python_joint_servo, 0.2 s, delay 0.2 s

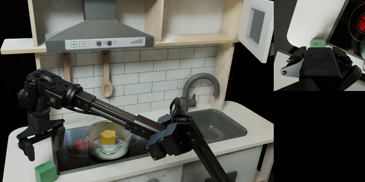R joints 49 37 -52 -3 102 28, 292 325 84, 8 3 -100, 35 -94 0, 50. Camera -198 339 417, 83 -39 -39, -41 -91 3
arm.servo_j([0.857, 0.641, -0.909, -0.054, 1.778, 0.487])
arm.gripper.move(0.050)

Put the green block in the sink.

arm.servo_j([0.855, 0.630, -0.827, -0.054, 1.711, 0.492])
arm.gripper.move(0.051)
